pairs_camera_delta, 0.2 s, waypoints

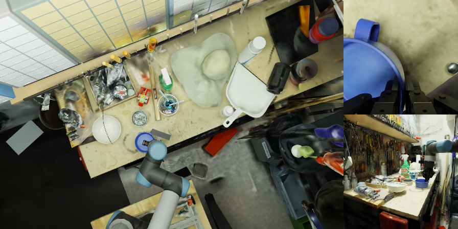R -89 157 1502, -12 3 99, 94 34 10, 5. Camera 1550, 0 -7 -100

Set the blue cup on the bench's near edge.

position x=+1 y=+1 z=+3 rotation rx=-0.3 ry=-0.1 rz=+0.1 grip=-5
